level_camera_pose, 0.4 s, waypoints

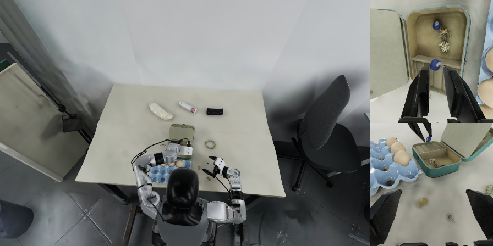R 145 1046 425, -81 31 50, 53 0 85, 82. L -15 1036 507, 20 88 42, -12 45 -89, 17. Camera 1119, 1 83 56, 100 -1 0
R536762356419531550553500585082 L496759377520588542488545411017

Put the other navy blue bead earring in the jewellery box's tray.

L501770390522581554501555417011
